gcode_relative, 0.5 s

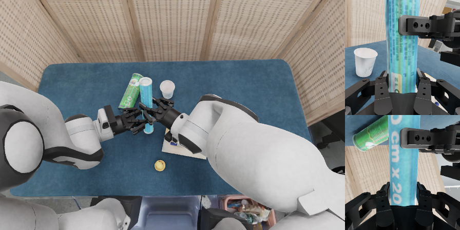R 446 150 210, 49 85 -17, -80 52 29, 41. L 420 154 137, 53 -83 -20, -78 -56 27, 40. Camera 158 1 878, 35 6 -93, 15 -99 -1

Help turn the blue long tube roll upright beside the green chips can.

T1 G91 G1 X-22.0 Y-1.0 Z-4.3 A-0.3 B-17.2 C0.0 S1.2
T2 G91 G1 X0.4 Y-0.7 Z-8.4 A-0.2 B-17.5 C0.0 S0.8
